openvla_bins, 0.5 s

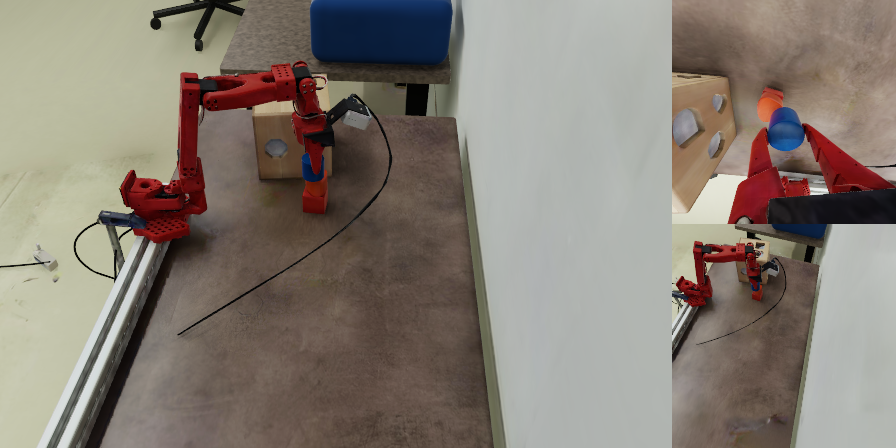R -36 -100 1027, 8 74 67, 23 64 -73, 36. Camera 728, -1 -74 -67

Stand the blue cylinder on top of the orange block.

132 120 140 129 118 113 51
